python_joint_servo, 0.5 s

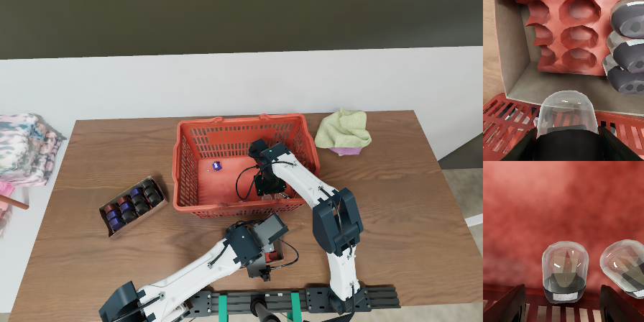R joints 29 125 102 -71 -3 21, 350 -51 70, -9 0 -100, 13 -99 -1, 50. L joints -59 82 63 -54 -6 116, 176 2 141, 24 -18 -95, -9 97 -21, 40. Camera 46 59 916, 46 -2 -89, -3 -100 0
right.servo_j([0.507, 2.184, 1.787, -1.246, -0.045, 0.359])
right.gripper.move(0.050)
left.servo_j([-1.037, 1.426, 1.096, -0.946, -0.107, 2.022])
left.gripper.move(0.040)

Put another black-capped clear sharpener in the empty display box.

right.servo_j([0.507, 2.299, 1.786, -1.230, -0.053, 0.381])
left.servo_j([-1.037, 1.583, 1.099, -0.924, -0.094, 2.033])
left.gripper.move(0.034)
